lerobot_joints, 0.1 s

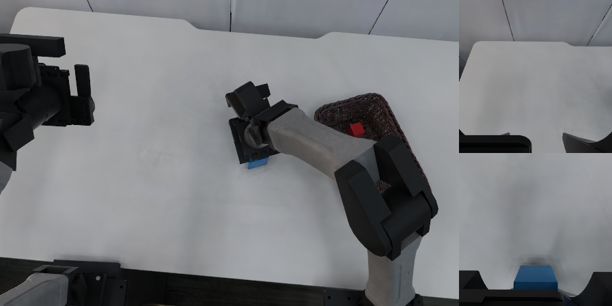R joints 37 120 79 -32 5 17, 325 -61 43, 28 10 -95, 33 -94 0, 46. L joints -1 72 71 -43 -1 0, 331 301 252, 72 0 -70, -1 -100 -1, 74. Camera 21 1 877, 35 0 -94, 5 -100 2
{"right_j1.pos": 37.0, "right_j2.pos": 120.4, "right_j3.pos": 79.0, "right_j4.pos": -32.1, "right_j5.pos": 5.1, "right_j6.pos": 17.1, "right_grip.pos": 62, "left_j1.pos": -0.9, "left_j2.pos": 72.5, "left_j3.pos": 70.9, "left_j4.pos": -42.6, "left_j5.pos": -0.9, "left_j6.pos": 0.2, "left_grip.pos": 100}

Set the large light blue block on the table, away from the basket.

{"right_j1.pos": 37.6, "right_j2.pos": 121.5, "right_j3.pos": 83.0, "right_j4.pos": -33.4, "right_j5.pos": 6.0, "right_j6.pos": 17.9, "right_grip.pos": 2, "left_j1.pos": -0.9, "left_j2.pos": 72.5, "left_j3.pos": 70.9, "left_j4.pos": -42.6, "left_j5.pos": -0.9, "left_j6.pos": 0.2, "left_grip.pos": 100}
